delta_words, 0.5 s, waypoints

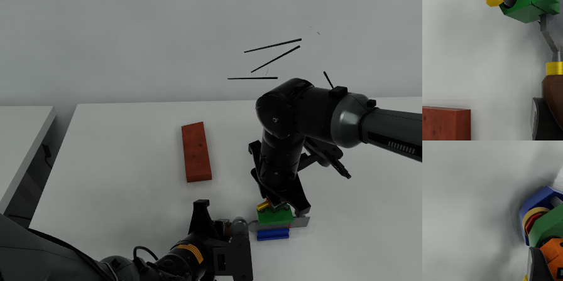R 86 486 299, 1 100 0, 43 0 -90, 26. L -3 540 270, 40 62 67, 6 71 -70, 21. Camera 580, -4 74 67, 100 5 0

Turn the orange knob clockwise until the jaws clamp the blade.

R right 0 cw 4 close 26 L right 0 tipaway 0 close 21
